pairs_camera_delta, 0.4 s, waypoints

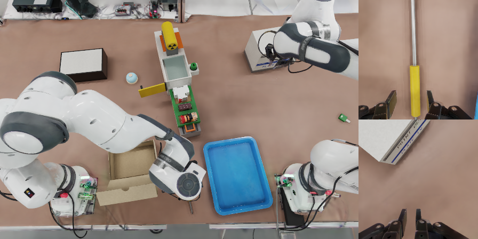R 416 -241 939, 1 35 94, 79 57 -22, 15. L 31 308 950, 1 33 95, 98 -21 6, 46. Camera 1053, -1 -35 -94

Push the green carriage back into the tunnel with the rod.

R: position x=+0 y=+0 z=+0 grip=-1 | L: position x=+4 y=+19 z=+30 rotation rx=-1.7 ry=-0.3 rz=-0.5
